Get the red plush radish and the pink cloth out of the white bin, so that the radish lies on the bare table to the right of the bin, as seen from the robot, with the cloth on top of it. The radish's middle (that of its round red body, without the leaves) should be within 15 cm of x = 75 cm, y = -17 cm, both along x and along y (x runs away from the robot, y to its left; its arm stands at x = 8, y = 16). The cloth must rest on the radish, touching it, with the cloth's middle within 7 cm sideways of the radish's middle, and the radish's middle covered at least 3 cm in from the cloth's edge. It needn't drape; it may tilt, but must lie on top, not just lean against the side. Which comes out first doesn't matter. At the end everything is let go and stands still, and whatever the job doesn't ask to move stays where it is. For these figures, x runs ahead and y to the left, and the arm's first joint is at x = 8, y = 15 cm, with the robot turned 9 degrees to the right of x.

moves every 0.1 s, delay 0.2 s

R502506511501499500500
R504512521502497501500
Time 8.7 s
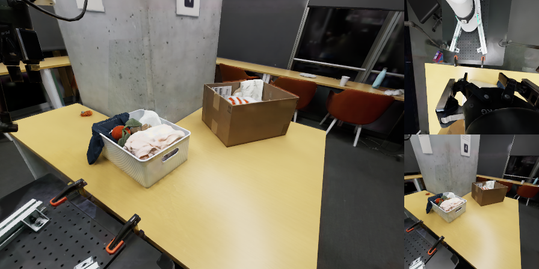C532 R400541357507597475413518545089e376456257

R507519533503495502500
R509524540503494502500
R510524542503493502500
R511524544504492502500
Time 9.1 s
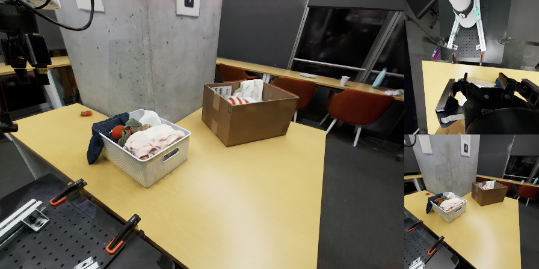C532 R400545364506598479411515543089e377455261

R512523545505491502500
R513521544505490502500
R514521544505490502500
R515522544506489503500
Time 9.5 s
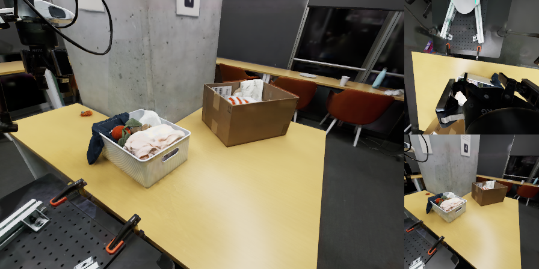C532 R402553376505599485408510538089e382454271

R515522543506489503500
R515523543506489503500
R515523544507489503500
R515523544507489503500
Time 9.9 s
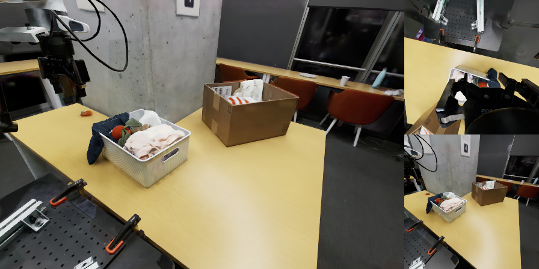C532 R404560388503600492404505529089e386455280

R515524544507489503500
R514525544507488503500
R513524543507489503500
R513525543507489503500
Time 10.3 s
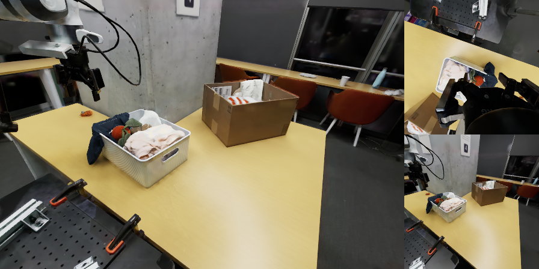C532 R407567400500600501402500519089e391457289

R513526544507489503500
R512525543507489503500
R511527544506490503500
R511528544506490504500
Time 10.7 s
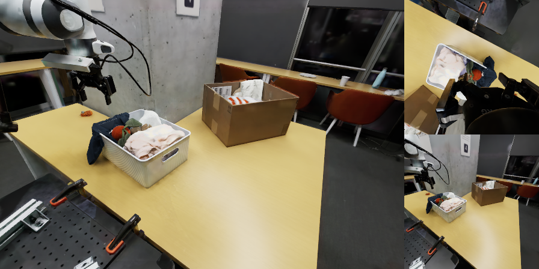C532 R409575412497600508400496509089e396460299

R511528543506490504500
R510529542506491504500
R508527539505492504500
R506524535505494503500
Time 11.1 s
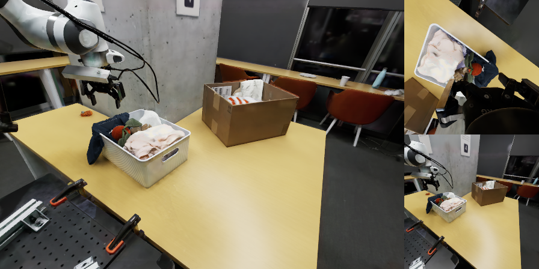C532 R412584422493599513400494499089e401465309

R504520530504495503500
R503514523503496502500
R503512519503496502500
R502510515503497502500
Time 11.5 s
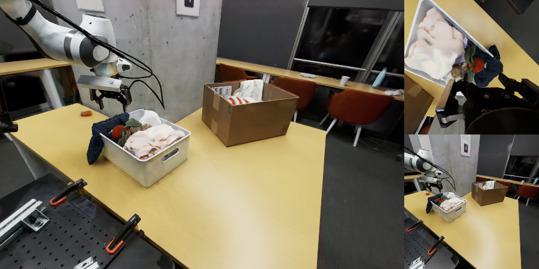C532 R413591430491598516401492494089e405471316

R501509513502497502500
R501508511502498502500
R501507510502498502500
R501507510502498501500
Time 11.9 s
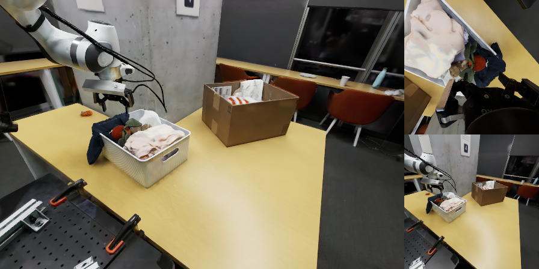C532 R413594433490598517401491492089e407473319

R501507509502498501500
R501506508
R501503506
R501501505
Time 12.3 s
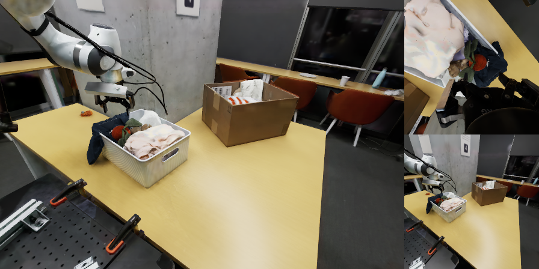C532 R413596435489598518401490491089e408475321

R501499504
R501499504
R501499504
R501500503
R501500502
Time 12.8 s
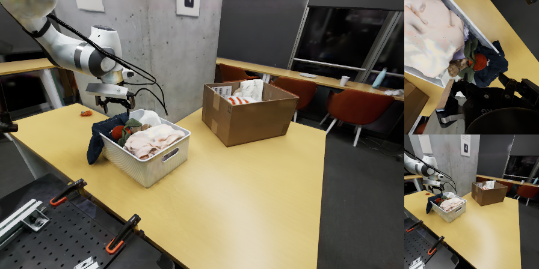C532 R413597436489598518401491491089e408476321

hold
hold
hold
hold
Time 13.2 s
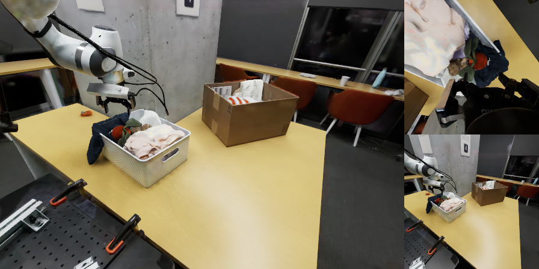C532 R413597436489598519401490490089e408476322

hold
R499508498500501501500
R500516497500503500500
R500527496500506500500
R500535495500508500500
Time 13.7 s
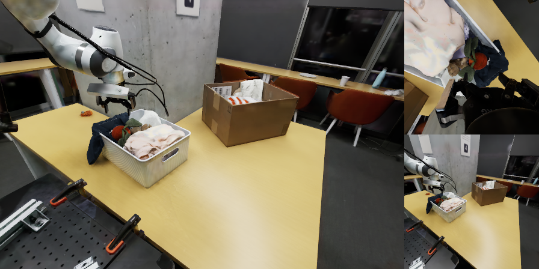C532 R413598436488597519401490490089e409477322

R500541495499509500500
R500544496499509499500
R498543500499507498500
R497538502499505498500
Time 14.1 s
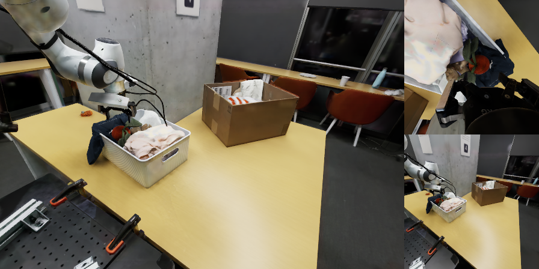C532 R413608436487597520401488496089e410481326

R497530503499503497500
R499523505499502497500
R501518506499502497500
R502516506499502497500
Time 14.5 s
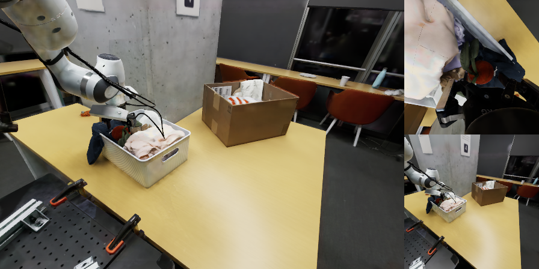C532 R411619436487597520401487498089e411486330

R503513505499502496500
R503512504499502496500
R502511503499502496500
R502511503499502496500
